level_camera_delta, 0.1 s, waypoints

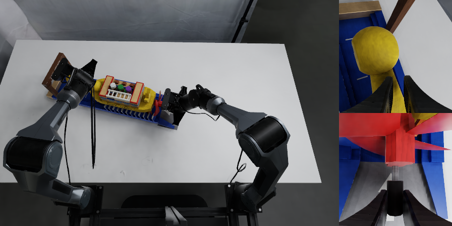R 30 804 354, -38 90 21, 23 -13 96, 16. L -328 711 445, -34 76 55, 53 -33 78, 12. Camera 851, 2 92 38, 100 -2 0

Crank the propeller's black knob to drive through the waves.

R500501500500500501484 L499510501500502501501
